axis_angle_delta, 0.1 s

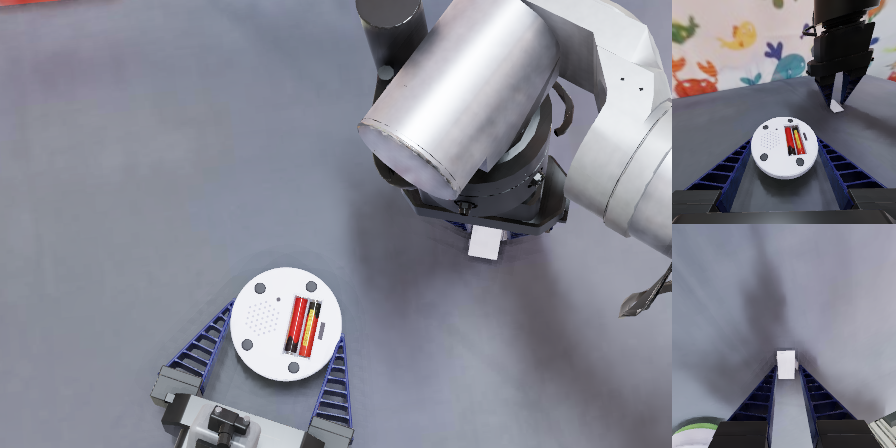R 402 -195 16, -10 -17 -98, -46 -86 20, 33. L 366 -10 40, 80 -55 -24, -56 -83 1, 88. Camera 309 -40 754, 17 -4 -98, -28 -96 -1

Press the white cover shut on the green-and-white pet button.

right position: 0.0 0.0 -0.1; rotation: -0.75 0.03 0.66 0.6; gripper: 1.6
left position: 0.0 0.0 0.0; rotation: 0.09 -0.41 0.91 0.1; gripper: 7.5
